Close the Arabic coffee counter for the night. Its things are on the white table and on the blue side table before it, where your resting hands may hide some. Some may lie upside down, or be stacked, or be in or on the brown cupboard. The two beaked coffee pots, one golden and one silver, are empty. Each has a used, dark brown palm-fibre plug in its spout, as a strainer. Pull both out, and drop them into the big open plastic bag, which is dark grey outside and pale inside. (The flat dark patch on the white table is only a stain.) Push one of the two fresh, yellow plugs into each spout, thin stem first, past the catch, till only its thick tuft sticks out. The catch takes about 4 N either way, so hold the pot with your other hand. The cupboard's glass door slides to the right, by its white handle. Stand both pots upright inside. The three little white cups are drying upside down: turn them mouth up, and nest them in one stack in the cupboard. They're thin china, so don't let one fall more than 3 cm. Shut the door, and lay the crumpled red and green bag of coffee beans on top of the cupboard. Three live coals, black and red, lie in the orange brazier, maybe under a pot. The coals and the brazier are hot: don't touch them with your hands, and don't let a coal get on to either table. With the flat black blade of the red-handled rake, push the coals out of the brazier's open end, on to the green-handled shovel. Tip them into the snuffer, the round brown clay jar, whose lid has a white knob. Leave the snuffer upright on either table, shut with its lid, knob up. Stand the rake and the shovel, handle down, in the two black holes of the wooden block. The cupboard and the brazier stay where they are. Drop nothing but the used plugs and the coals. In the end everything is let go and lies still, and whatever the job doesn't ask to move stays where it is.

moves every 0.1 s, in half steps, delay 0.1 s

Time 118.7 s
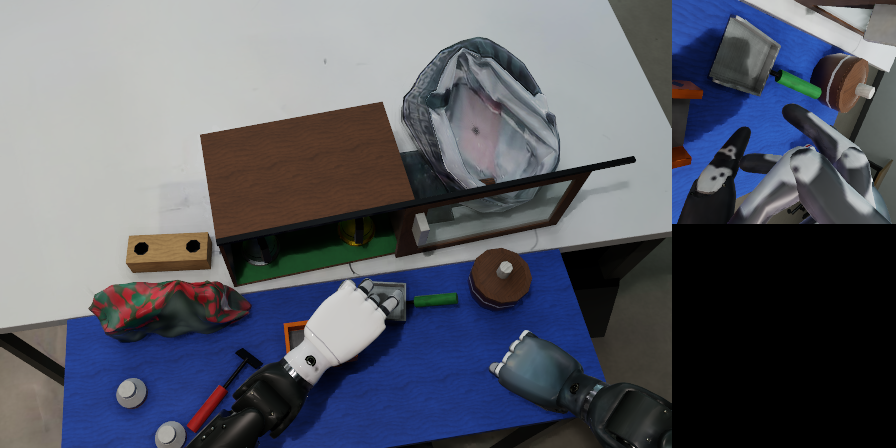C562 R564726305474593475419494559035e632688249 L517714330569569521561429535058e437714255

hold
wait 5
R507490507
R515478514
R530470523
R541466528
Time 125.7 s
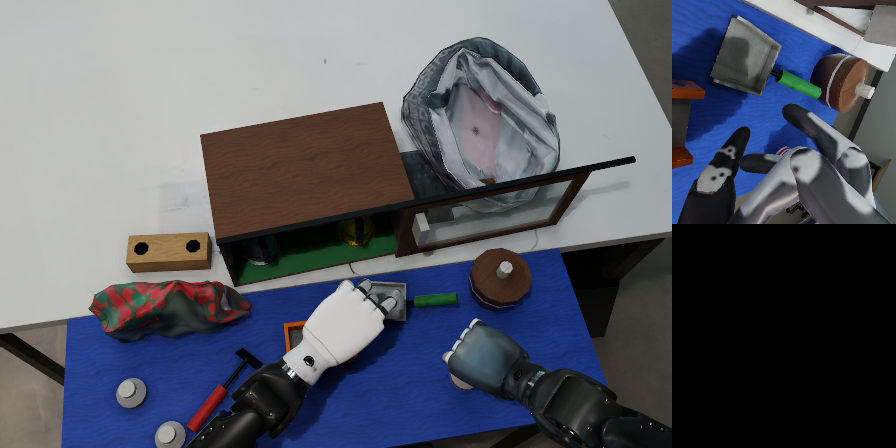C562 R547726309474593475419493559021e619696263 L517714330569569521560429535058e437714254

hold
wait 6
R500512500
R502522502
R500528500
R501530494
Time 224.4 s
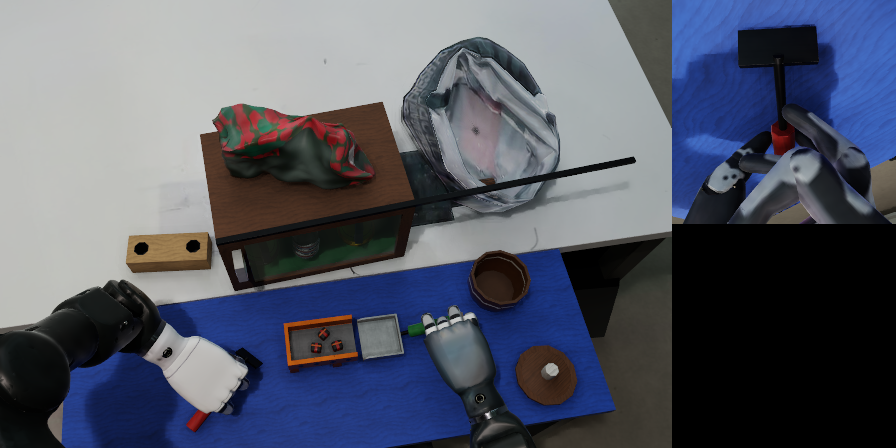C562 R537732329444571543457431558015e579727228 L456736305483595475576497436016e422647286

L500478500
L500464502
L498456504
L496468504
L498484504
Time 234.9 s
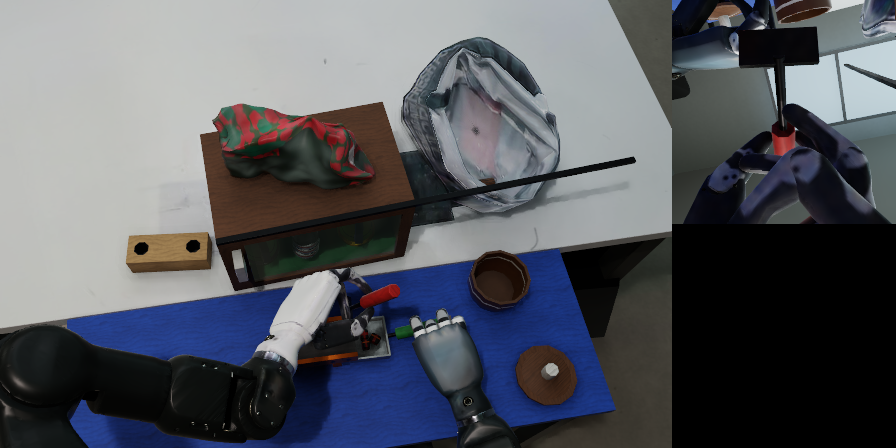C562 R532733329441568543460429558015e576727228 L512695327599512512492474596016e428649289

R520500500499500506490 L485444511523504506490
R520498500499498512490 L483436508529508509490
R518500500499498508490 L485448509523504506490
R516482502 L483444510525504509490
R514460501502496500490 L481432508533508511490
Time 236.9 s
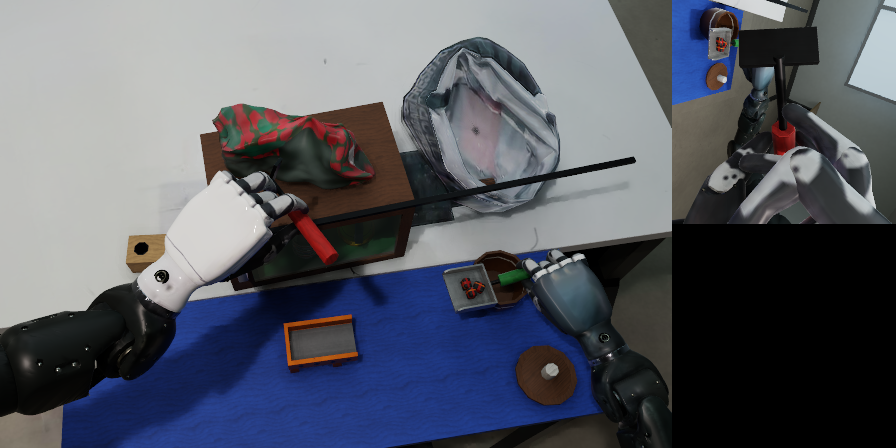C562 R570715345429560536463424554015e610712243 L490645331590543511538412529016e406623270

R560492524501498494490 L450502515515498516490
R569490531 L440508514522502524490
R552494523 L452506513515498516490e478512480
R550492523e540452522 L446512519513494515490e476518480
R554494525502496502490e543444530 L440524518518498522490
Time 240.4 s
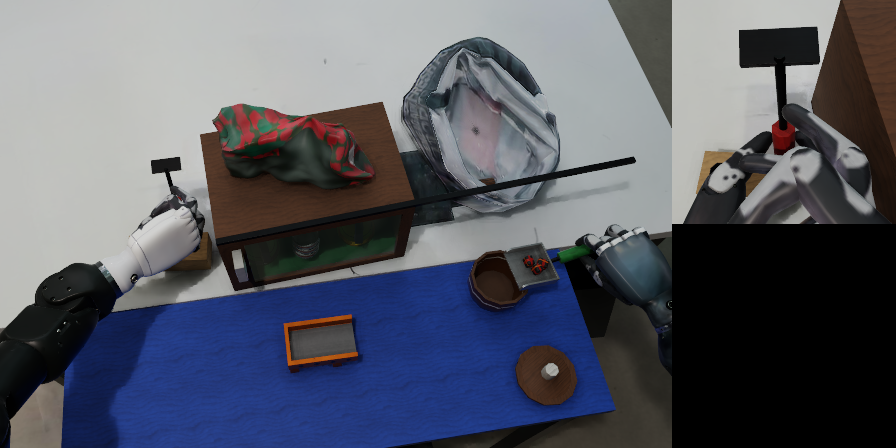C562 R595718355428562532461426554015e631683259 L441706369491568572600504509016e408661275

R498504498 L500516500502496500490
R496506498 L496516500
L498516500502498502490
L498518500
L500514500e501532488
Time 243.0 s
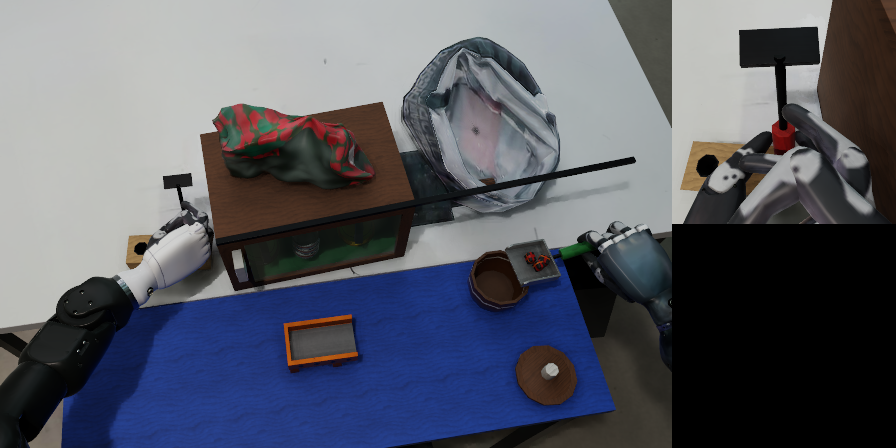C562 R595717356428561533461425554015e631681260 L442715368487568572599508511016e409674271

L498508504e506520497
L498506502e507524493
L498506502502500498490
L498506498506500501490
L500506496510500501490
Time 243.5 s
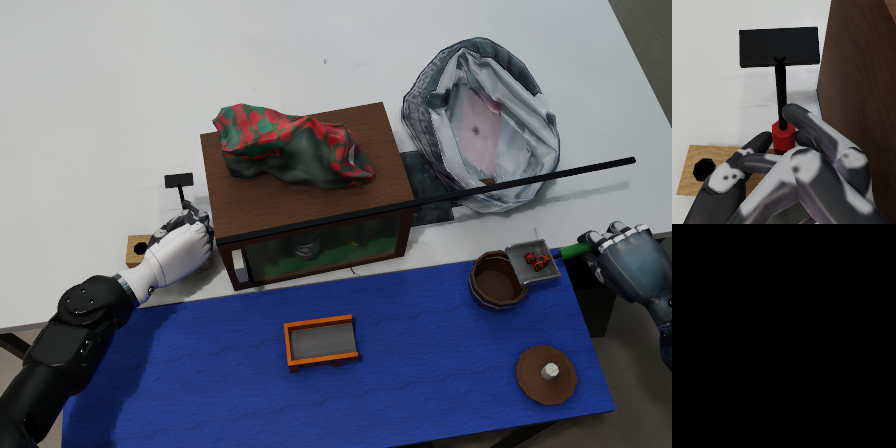C562 R595717356428561533461425554015e631681260 L442716369487566574599508510016e410678270

L501506492512500501490
L499508490514500501490
L499508490514500499490e506542479
L499510488516498500490e508548477
L497510492509496495490
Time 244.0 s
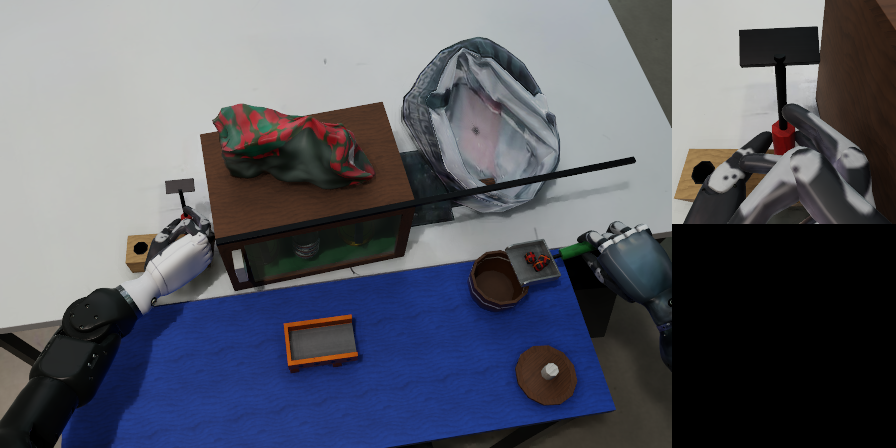C562 R595717356428561533461425554015e631681260 L442715368486557581599509511016e411682268

L499510494
L498506498
L500504498
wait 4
R496492500503500488490 L498502500506496501490
R492486499507500475490 L496504498514494501490
R488480497507496471490 L499510494516496502490
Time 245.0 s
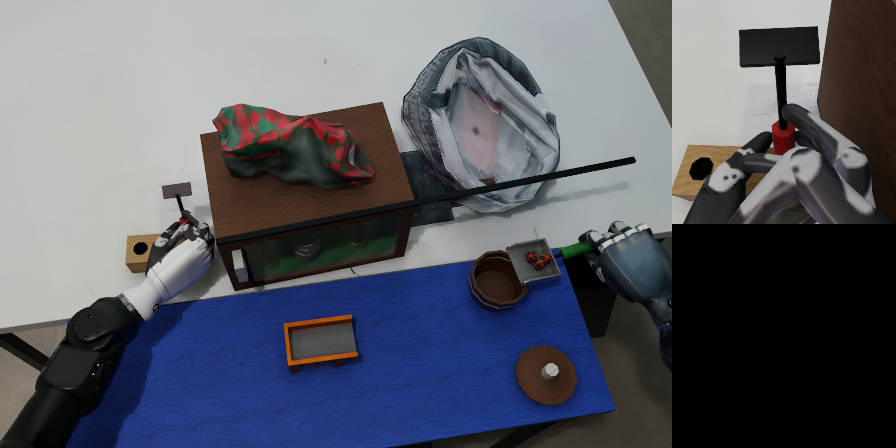C562 R595717356432564535458426553015e632680260 L442716367485552584599507514016e412687266

R490476497507496471490 L501514490514498501490e522552476
R494476497509498471490 L499516488510498497490
R492474497509498471490 L497516488509496495490
R490476497507500471490 L499514492
R488474497509500471490 L501514494
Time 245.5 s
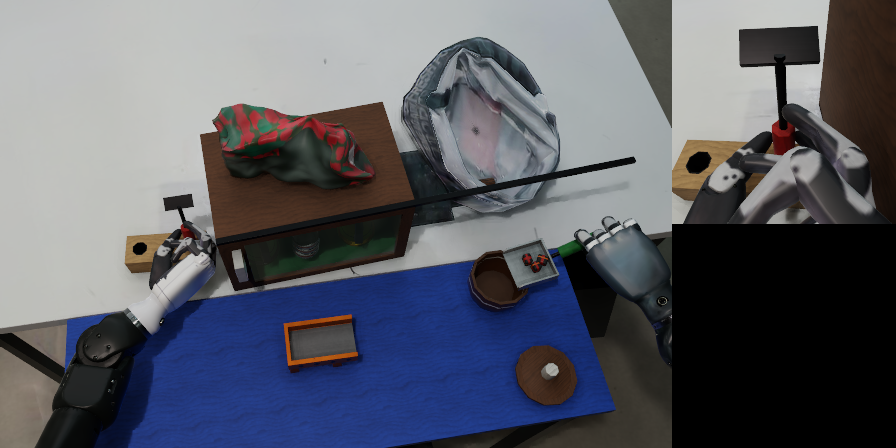C562 R593712355450577539439437547015e635674259 L442718365483542589599507516016e417697262

R484472496509500471490 L500510498500500500521
R482474496507500471490 L500506498498500500521
R480470498509498471490 L500502500500500500512
R480466498509498471490 Le513514495
R478468498509498471490 L502496502e515514495
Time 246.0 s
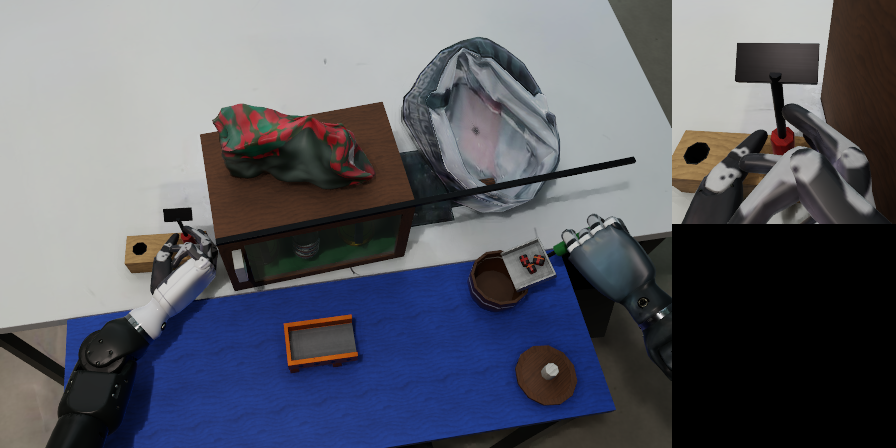C562 R589707354474586545422454543015e636669260 L442720364483541589598508515028e419699261

R476470498509498471490e498502504
R476472498509500471490e496510504
R471486491507500475490
R465496487505498474490
R467488493507498475490
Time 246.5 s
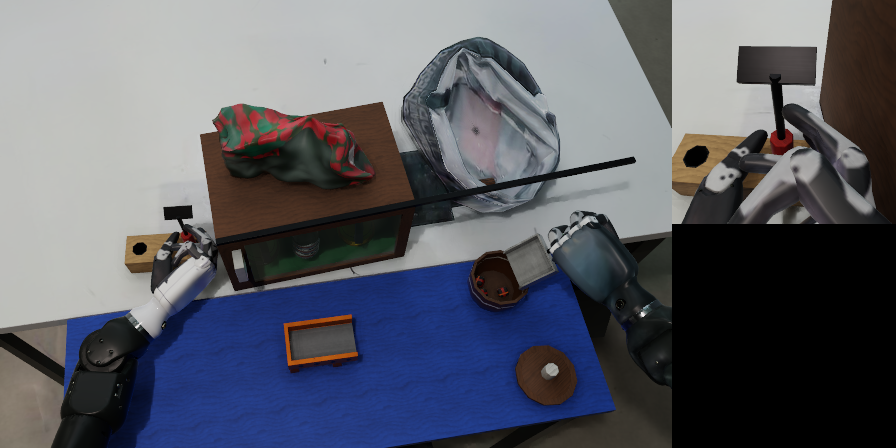C562 R585702353496586550413472541015e636668262 L442719365483542589598506516028e420701261

R476484500508498485490
R478486500505498486490e491518505
R482494496504500482490e491520505
R477502492501500486490
R481504492501500490490
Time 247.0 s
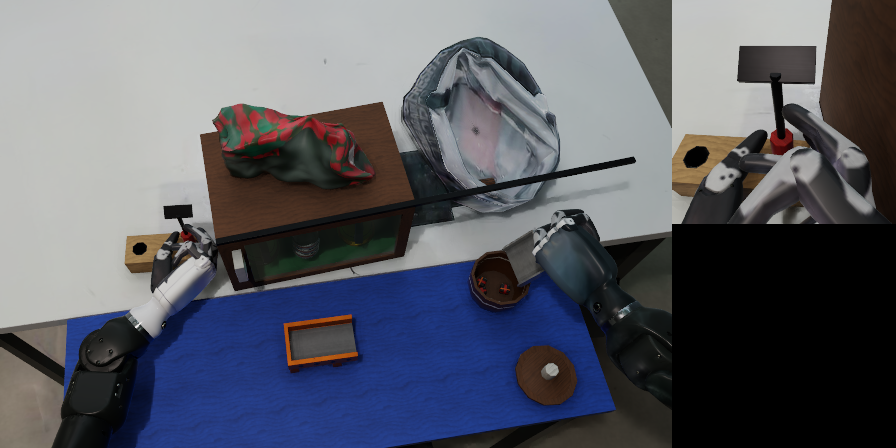C562 R581698353510583555409484539015e634669264 L442719365483542589599506516028e421701261

R482496496503498488490
R484492498503500486490
R484490498505500486490
R486492499503498492490
R492498499
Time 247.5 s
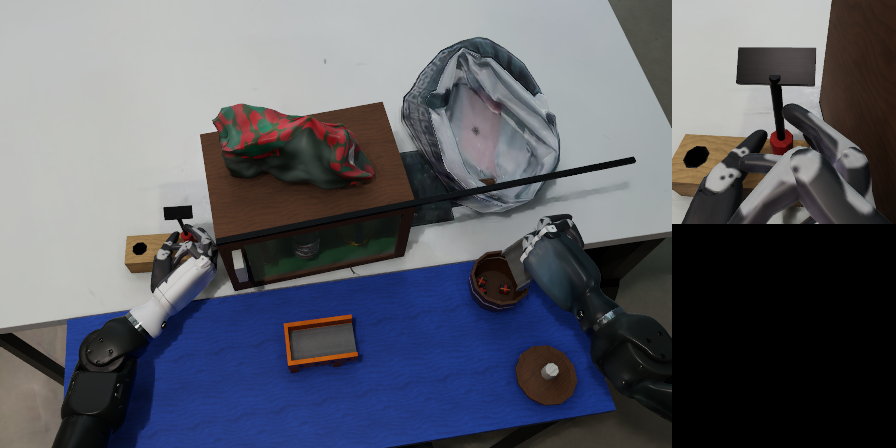C562 R578697351518580557408493539015e633670266 L442720365483542589599506516028e421701261

hold
hold
hold
hold
R498480500500500504490 L501486486
R498460500499498508490 L503470472
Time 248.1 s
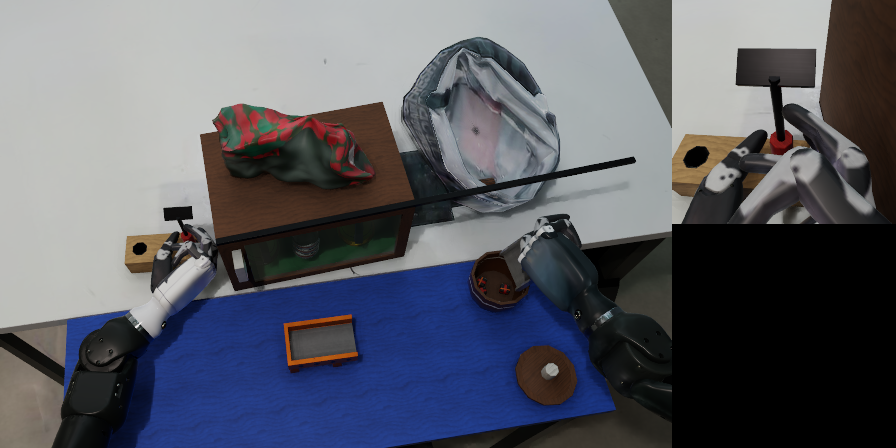C562 R577697351518580557408494538015e633669266 L442719364483542589599506516028e420701260

R484456498502492520490 L499470466497508492500
R474462495503490530490 L495480469492514481500
R455484488498488536490 L494486475488518475500
R443500482496488536490 L496488476489520473500
R432506479496486536490 L497488474487518473500e497506490
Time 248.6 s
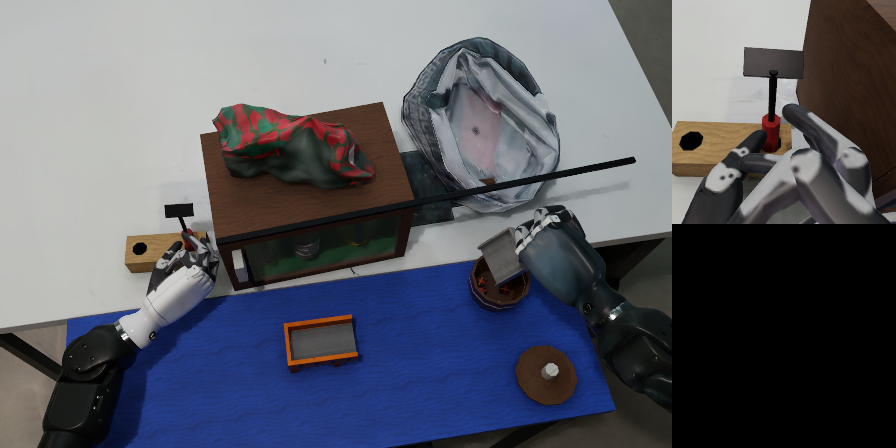C562 R570689350496582557409473532015e633669266 L445714357501549587600492504028e415701255

R424508476496486538490e472570497 L497490472487516473500e497506488
R449508485498492524490e477560494 L496492483494506481500
R446520481493490525490 L500496480492506483500
R434518477493486533490 L507494471487512473500
R426508479496486540490 L510492463485514468500
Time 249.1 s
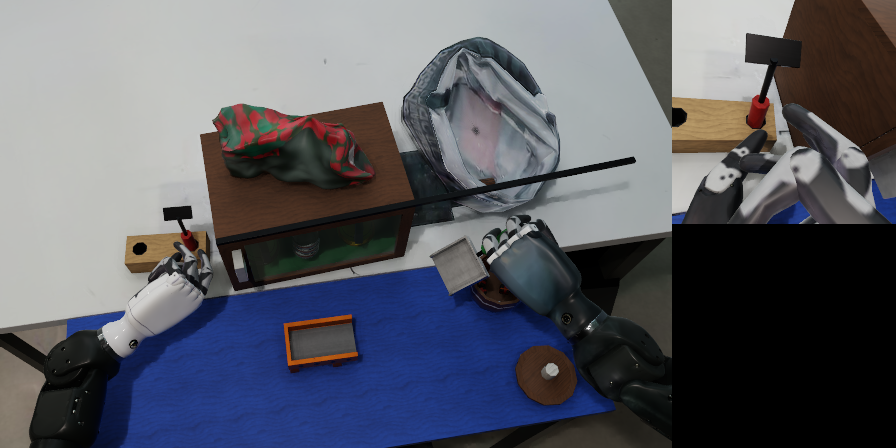C562 R556690346470579554416451524015e628681266 L446712351522555580595471494028e414702252

R426504481498488540490e449582491 L508494463483512468500
R426506481496486540490e441588488 L514494461483510468500
R422514476492484541490 L516494461483510470500e483502472
R424514476492486541490 L518494462481510468500e483502472
R428504481496488540490 L520500462479508472500
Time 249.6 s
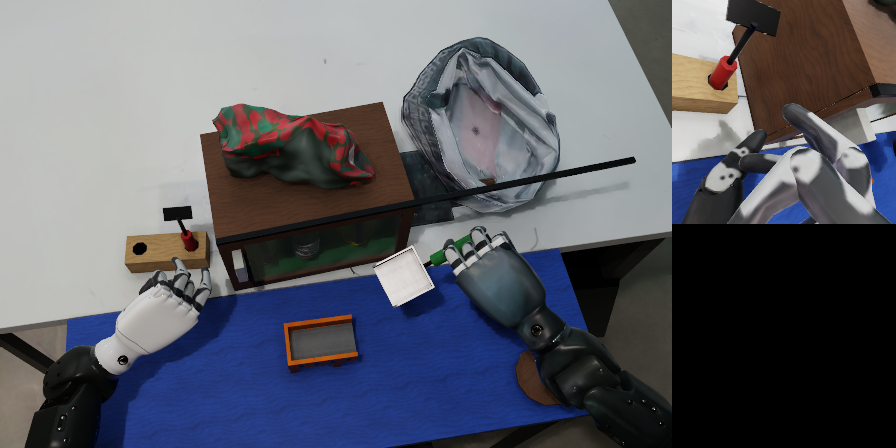C562 R538689342440565547434427516015e617696265 L450709342548555569581442491028e412704247

R431498483496488540490 L526500462479508470500
R432498481496486542490e424570480 L528500463481508470500
R432500481496486542490e416568478 L529498467481506468500e492506475
R424508476492486541490 L533498469479506468500e490502477
R422508476492486539490 L539502470479508472500
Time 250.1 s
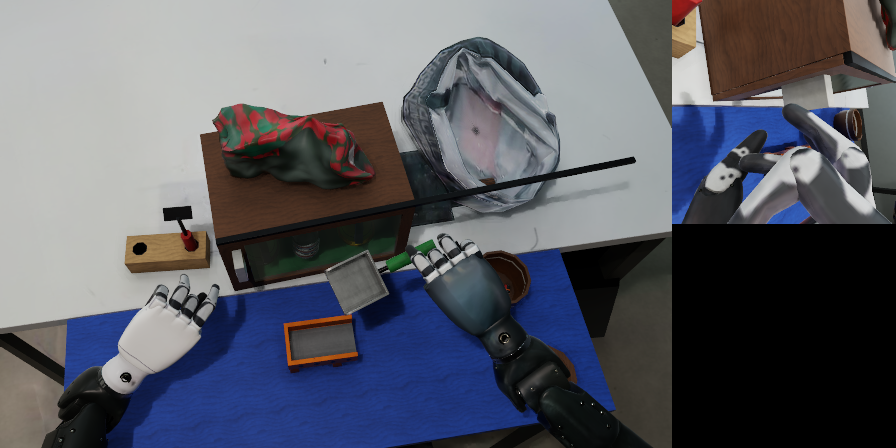C562 R523687339417541538460409511015e602709263 L457707333568549555560420498028e411707240

R426498481494486542490 L539498472479506470500
R453500487495490526490 L541498474479506468500
R479502494497496510490 L543498474479508468500e503508486
R496500498 L540498478479506468500e499502492
R502500500 L540500480479506472500
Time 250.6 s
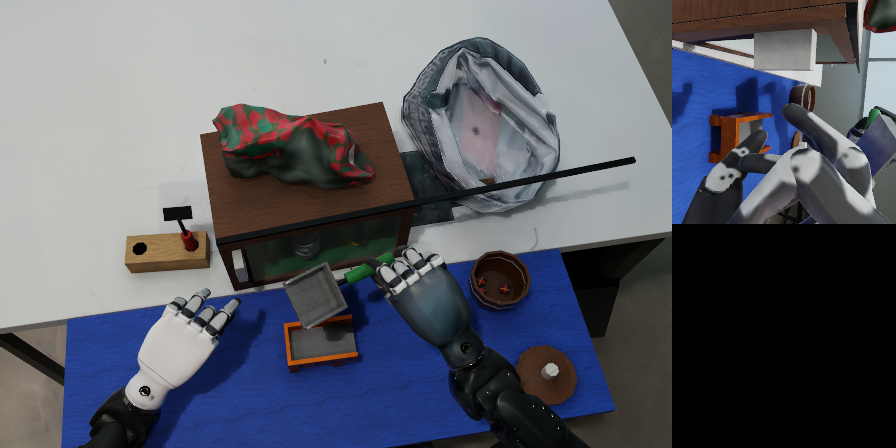C562 R511688335408525529477403512015e590716261 L466705327583535542534407511028e413710236

L542498482479506470500
L542498484479506468500
L544498484479508466500e516512498
L544496486479508466500e514510499
L543498488479508470500
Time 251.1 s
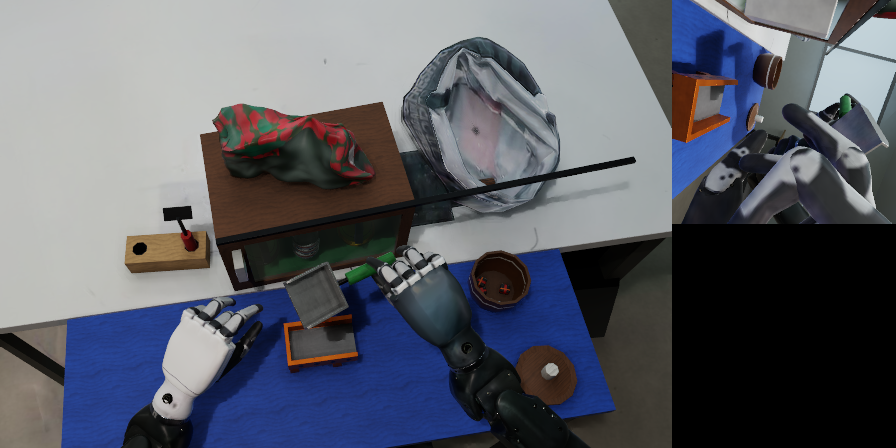C562 R511687335408525530478403512015e590716261 L475704323593517532508404528028e416713234

L543496490479506468500
L543498492479506468500
L541498492481506466500
L539498494481506466500e528514503
L541500496479508466500e528512505
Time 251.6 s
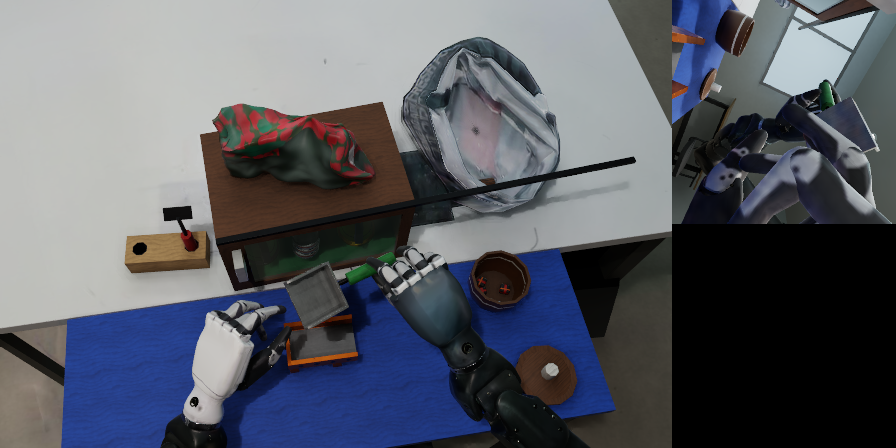C562 R511687335408525530478403512015e590716261 L484701322596494526482412544028e424718233

L540496498481508468500
L538492500483508468500
Re495506493 L536496500483508466500
Re495506493 L534498499481508466500
R498502498 L534498501481508466500
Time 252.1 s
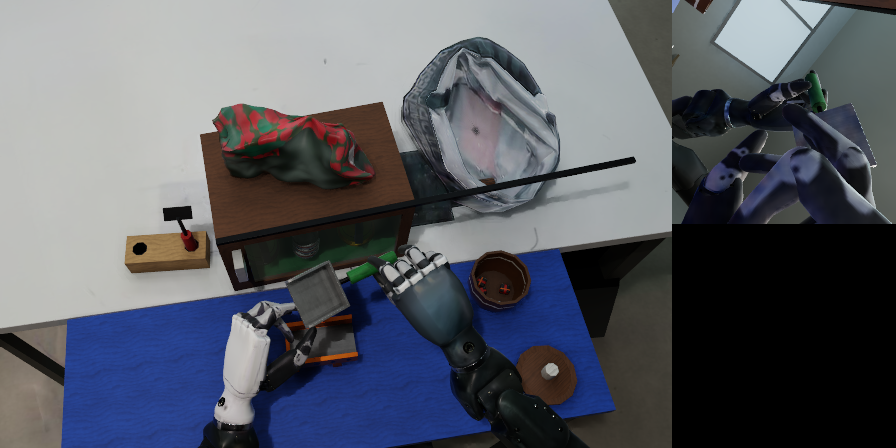C562 R512687335408524530479403512015e590716261 L492700322592469523461428558028e432721234

R498502498 L532496503483508466500
L532494503483510464500
L530496505483510466500
L529496507483508466500
L527494507483508466500
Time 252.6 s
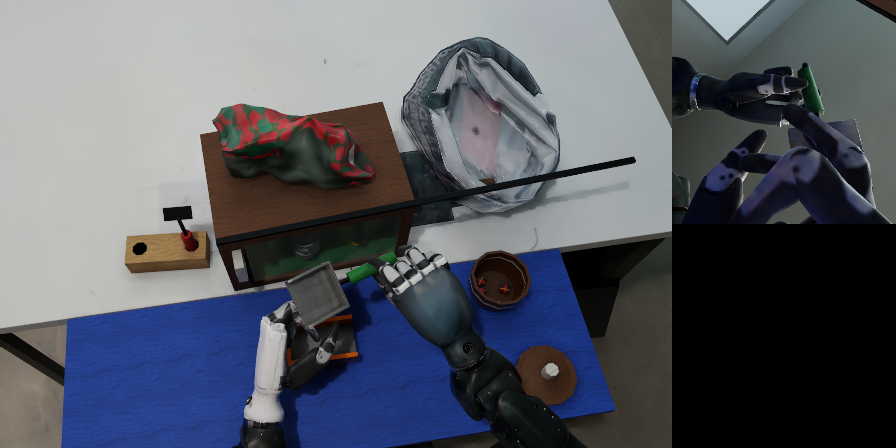C562 R512687335408524530479403512015e590716260 L499698323581446523448453571028e442724233

L525492507483510464500
L523490508485508464500
L521490510485508466500
L521490510483510464500
L517488512483510464500
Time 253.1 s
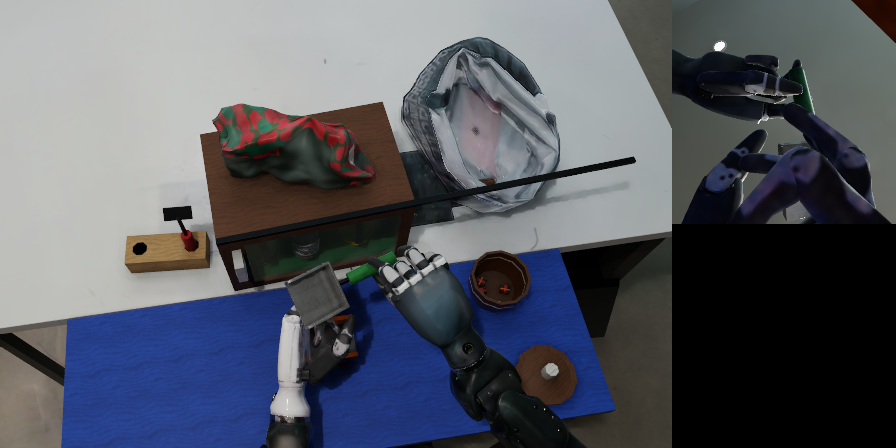C562 R511687335408524530478403512015e589716260 L504696325562427527443481580028e452726234

L517486512485508464500
L517484512487508467500
L517484512487510467500
L511488507492506479500e535502495
L510488505494506483500e533502493
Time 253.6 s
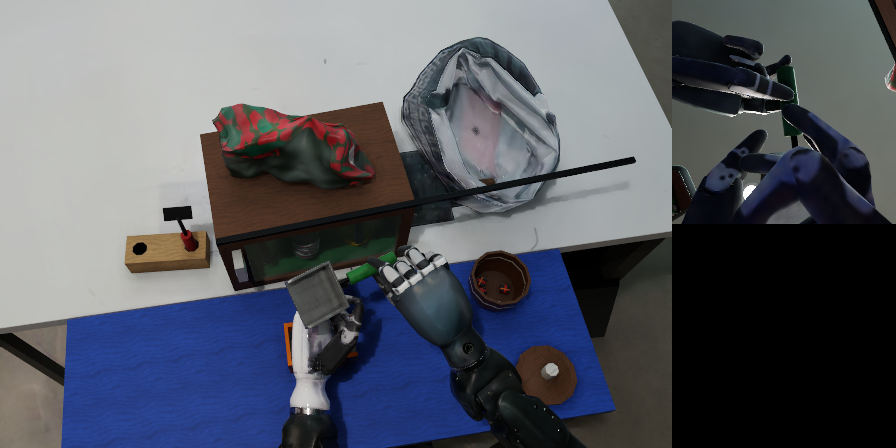C562 R512687335408524530478403512015e589716260 L506694328540415534447508584028e460727234

L509492507488506477500
L509494507488506477500
L510490505490506477500
L507488507490506477500
L510488505492506479500
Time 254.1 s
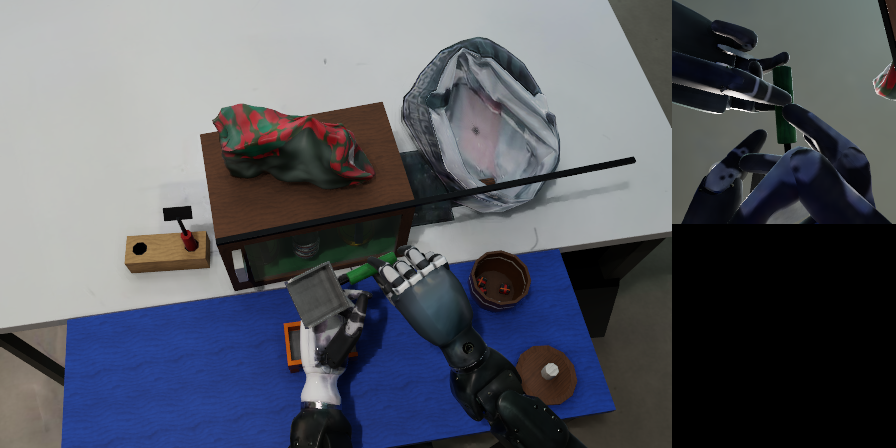C562 R512687335408524530478403512015e589716260 L507691330525412540454525585028e467726234

L508492503495504489500
L504496500e495498506
hold
hold
hold
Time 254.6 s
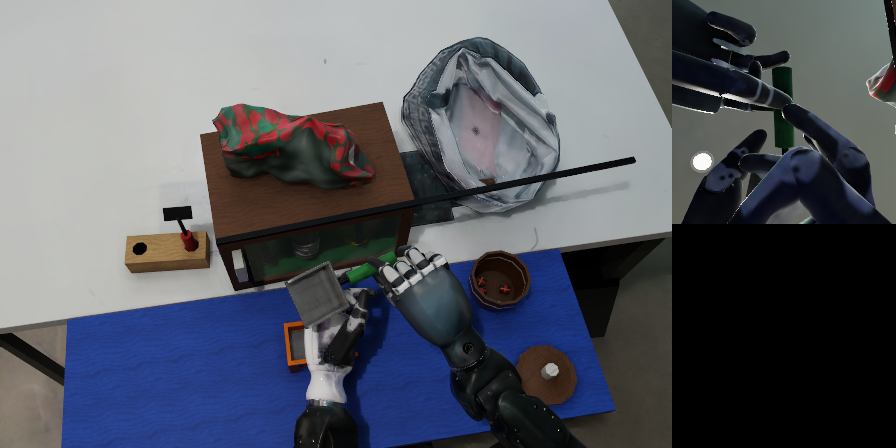C562 R512687335408524530478403512015e589716260 L508690330520412542457531585028e469726234

hold
L505488509500502498500
L506478517
L510474517
L511476515
L505486509500502498469e494494520
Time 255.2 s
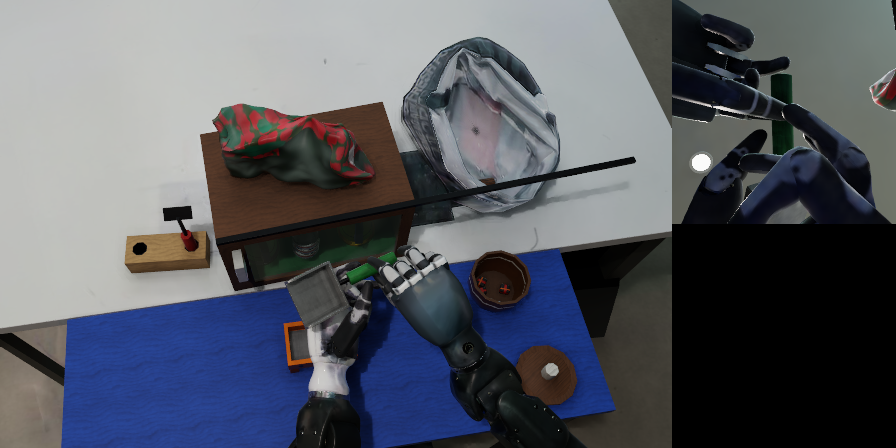C562 R512687335408524530478403512015e589716260 L509687333520411542458531585028e469725237

L502494504500500498469e491498511
L500498502500500500487
L498498500500500500487
L498498500500500500487
hold
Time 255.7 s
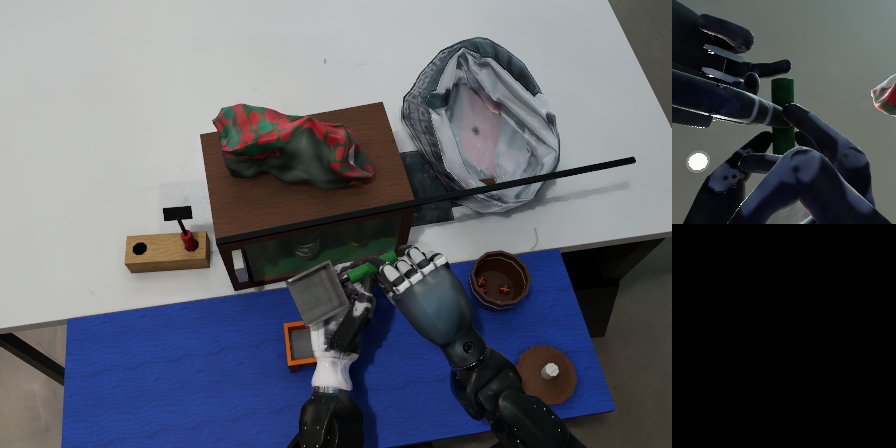C562 R512687335408524530478403512015e589716260 L510686333519411542459532585016e468725239

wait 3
R500502500500500500528
R500502500500500500528
R500500500500500500517
R500500500500500500505
hold
hold
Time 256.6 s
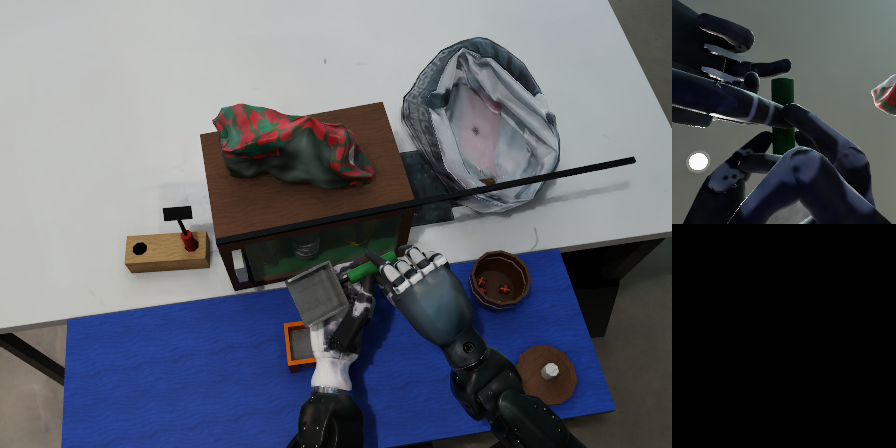C562 R512687335408524530478403512033e590716260 L510686333519411542459532585016e468725239

hold
R507496493
R514490483
R521488474
R527492473
R544504478497506486496 L477510488503500512490
R558516484493508473500 L450520473504502524490e419508482
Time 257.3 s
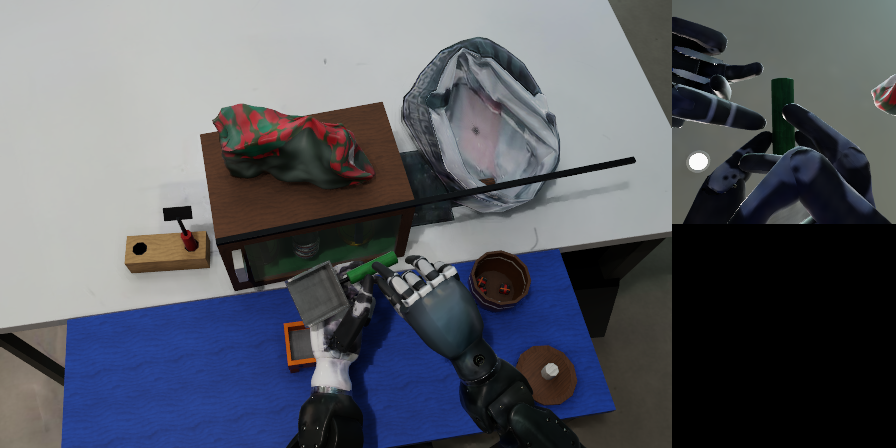C562 R515685329408527529476404512033e595716257 L509685333521411541459530586016e465725238

R555514491494508475500 L446526475502502524490e416506480
R559516492494508475500 L442528476503502526490
R563522488491508471500 L438526476505502531490
R557518492492508475500 L446524479503502526490
R559520490492508475500e549476477 L439526482503502528490
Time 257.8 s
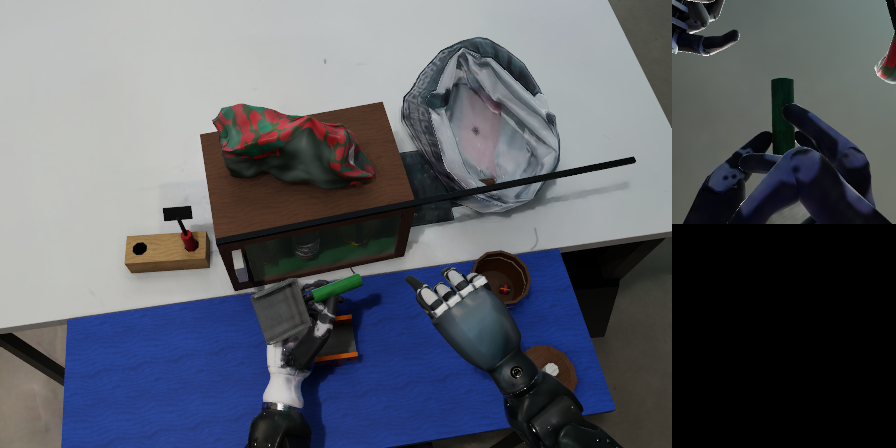C562 R527689327417545532459411520033e607711253 L497690327539416538455519587016e448725235

R564526486491510471500e551474473 L436524480505502531490
R550522487492508477500 L445520487506500525490
R552528487490508475500 L444522492503500526490
R560534486489510471500 L440522492505502533490
R551526489492508477500 L448518493503502526490
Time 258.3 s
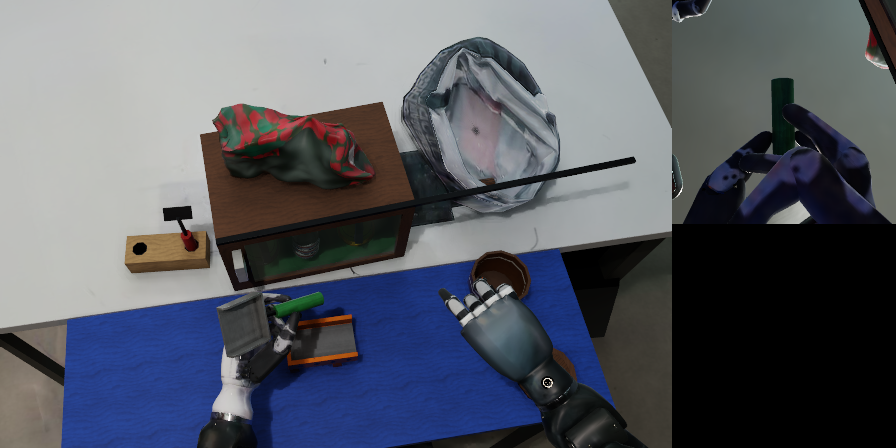C562 R539695324430564533444423530033e617706248 L485695324557425534455506589016e432722230

R551532489492508477500 L444516498504500524490
R558542488491510473500 L444518500503502528490e449474489
R551538489490508477500 L449514503503500526490
R550542487488508477500 L443514508501498526490
R554550487489508473500e523484474 L443518508501500528490
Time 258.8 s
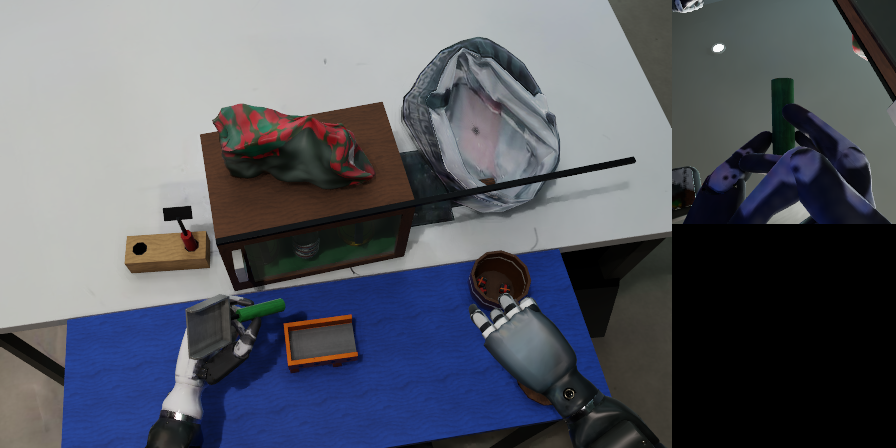C562 R551703321446578532432437539033e625700244 L473698324572438530456492590016e418716228

R547544489490506477500e516488476 L449516509501500526490
R546548486488508477500 L444514517501500528490
R552554487487510473500 L442512520503500530490
R543542490488508477500 L450506519503498526490
R543542492488508477500 L445510525501498526490
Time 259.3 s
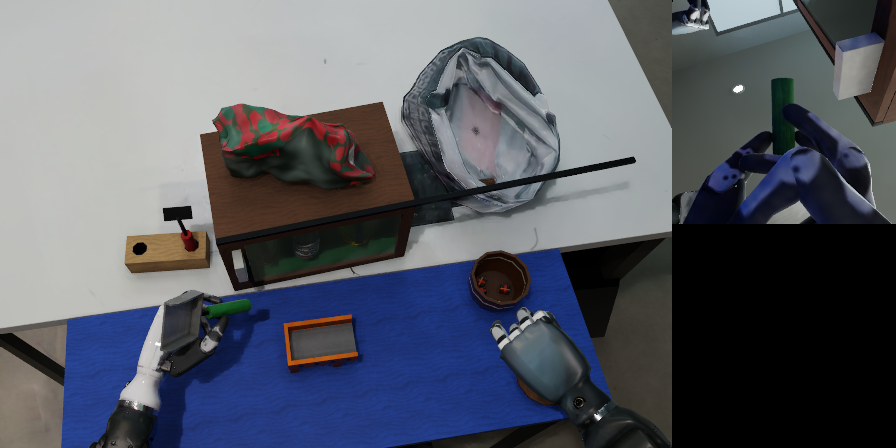C562 R562713319465590528424456548033e629696240 L460703327585456530459482590016e408708229

R547546493487508473500 L441514530501500532490
R535536493490506479500 L451510527501498526490
R516514498497502492500 L453506531502498524490
R504502500 L448510535499500528490
R504502498 L452508533500498524490
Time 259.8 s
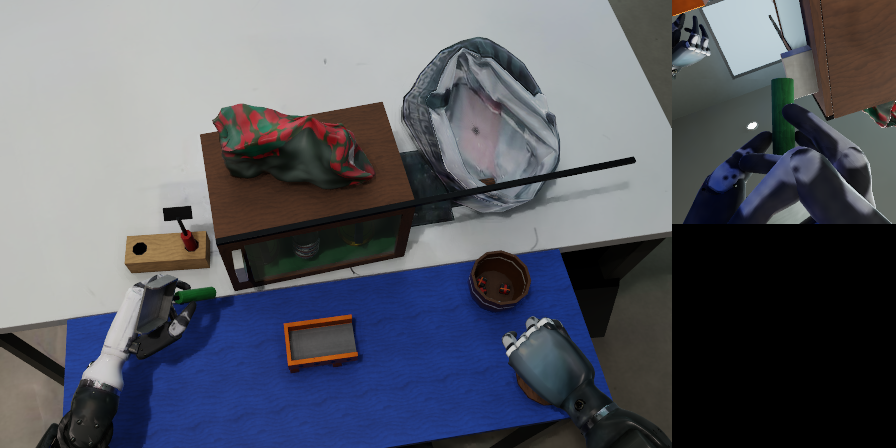C562 R569721318480595523421471554033e631694239 L448707334593479530465473590016e402700234

L450506537502496524490e493480527
L447508545499498528490
L451504543500498524490
L451500547502498524490
L451506551501498528490
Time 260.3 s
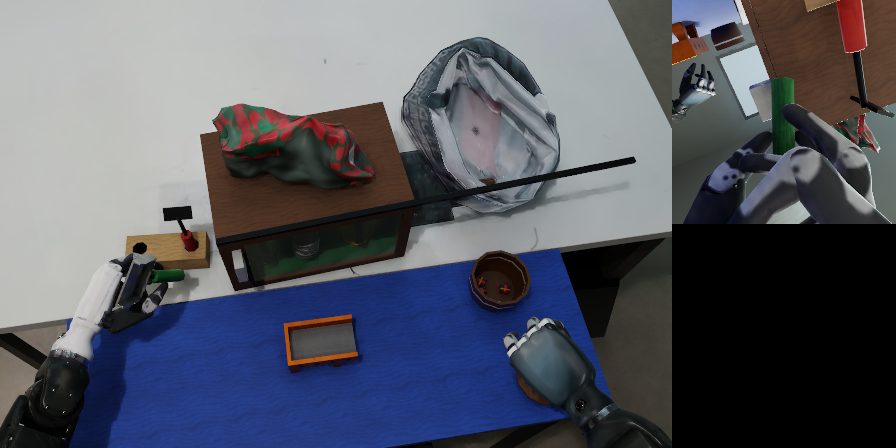C562 R569721318480595523421471554033e631694239 L437709343595497532469467589016e400695241

L457506546500498524490
L461502544500498522490
L464504543500498522490
L468502539500498520490
L481500528501500514490
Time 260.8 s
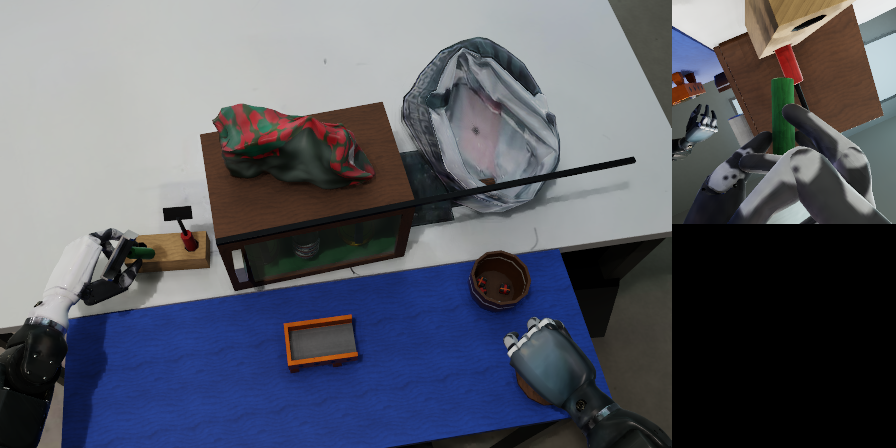C562 R570721318480595523421471554033e631694239 L425712353592517535474461588016e401689250

L486500523500500516490
L486504521500500520490
L488502519500500518490
L490500515501500514490
L495500512501502510490e509500513
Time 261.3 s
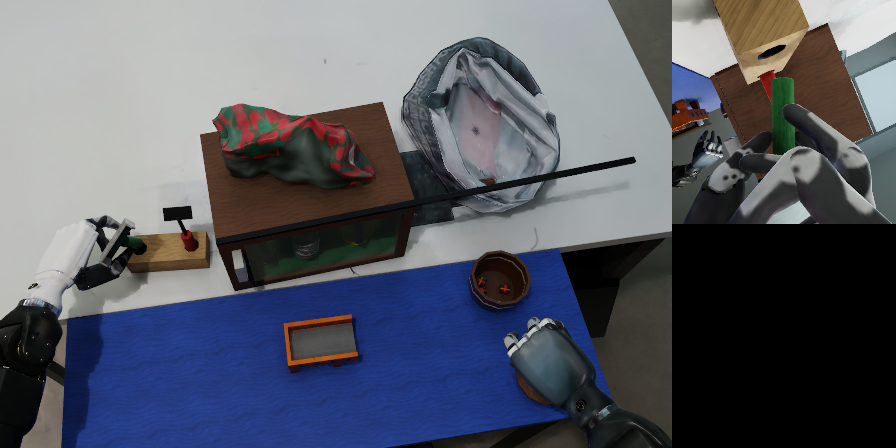C562 R570721318480595523421471554033e631694239 L421713358588531535480458589016e402686255

L497506508499500506490e509506507
L500512504
L500516500
L498512498
L500506498
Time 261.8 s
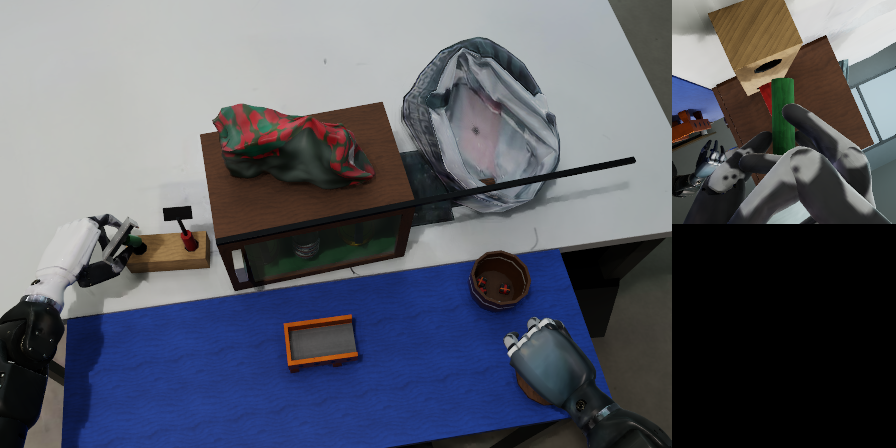C562 R570721318480595523421471554033e631694239 L421715359587535534482458589016e404687257

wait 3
L500504500498504500490
L502506500496506498490
L500508502
L502508500
L502510500
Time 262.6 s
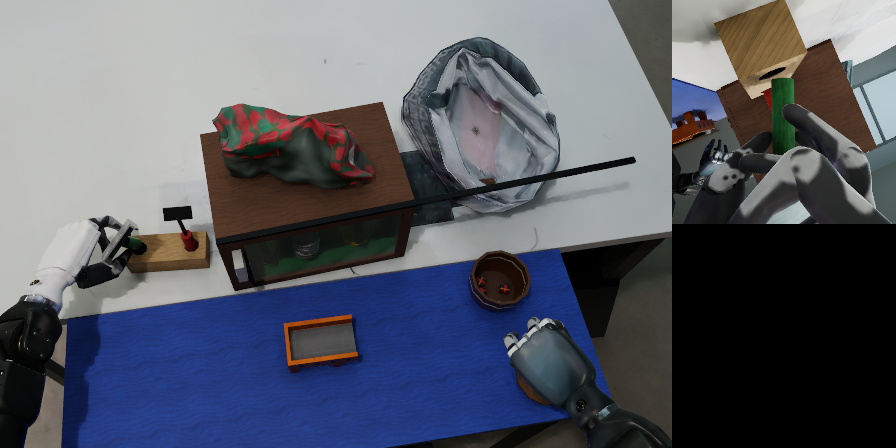C562 R570721318480595522421471554033e631694239 L421717359588535532483459590016e404687258

L502512498
L502510498
L502510498
L498508496
L497506494
